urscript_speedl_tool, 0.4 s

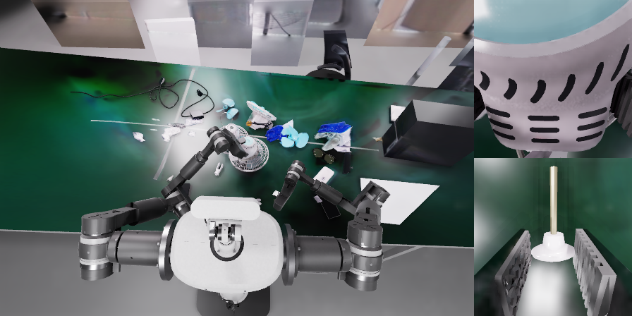R 232 1298 504, 0 100 1, 59 0 80, 28. L 23 1112 726, 43 86 27, 49 3 -87, 77. Camera 1336, 0 86 52, 100 0 0

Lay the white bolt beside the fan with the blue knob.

speedl(in_tool([0.000, 0.000, 0.000, 0.00, 0.00, 0.00]), a=5) # right
rq_move(255) # right
speedl(in_tool([0.030, 0.195, 0.176, -0.16, -0.01, 0.17]), a=5) # left
rq_move(137) # left
